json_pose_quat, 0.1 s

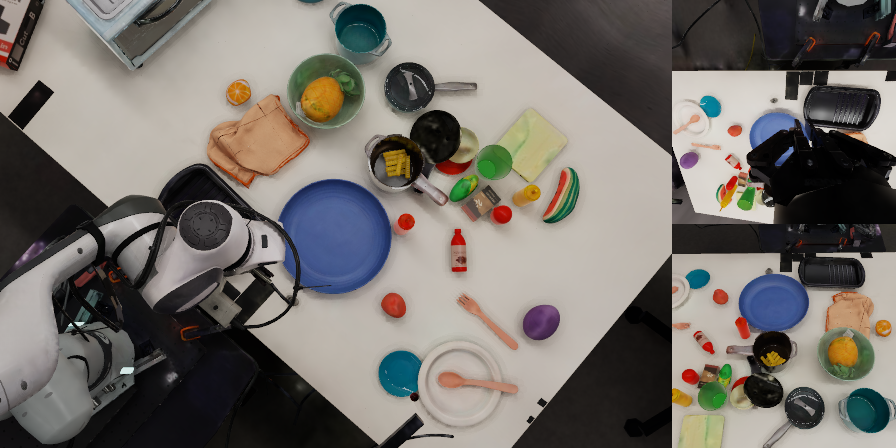R 362 -136 224, -5 -10 -99, -2 100 -9, 15. Camera 415 -299 1410, 9 8 -99, 66 -75 0
{"arm": {"position": [0.362, -0.136, 0.224], "rotation": [0.027, 0.006, -0.998, 0.048], "gripper": 0.015}}

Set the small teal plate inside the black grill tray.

{"arm": {"position": [0.367, -0.175, 0.206], "rotation": [0.023, 0.009, -0.996, 0.090]}}
